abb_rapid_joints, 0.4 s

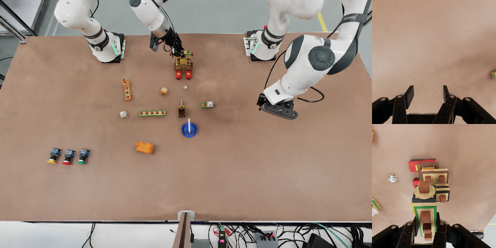R joints 75 0 7 -148 65 176 109, 132 -9 168, 0 50 -87, -100 1 1, 32. L joints -34 1 17 -130 1 131 6, 503 388 203, 0 0 -100, -37 -93 0, 57. Camera 826 28 928, -33 -2 -94, 0 100 -2
T_ROB_R: MoveAbsJ [74.7,-0.4,7.0,-147.6,64.6,175.6,109.4], vmax, fine, tool0;
T_ROB_R: g_MoveTo 32.2;
T_ROB_L: MoveAbsJ [-34.0,1.2,17.0,-129.7,0.8,131.1,5.5], vmax, fine, tool0;
T_ROB_L: g_MoveTo 57.4;

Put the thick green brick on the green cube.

T_ROB_R: MoveAbsJ [74.9,-0.7,7.0,-147.5,64.8,175.5,109.5], vmax, fine, tool0;
T_ROB_R: g_MoveTo 0.0;
T_ROB_L: g_MoveTo 56.6;
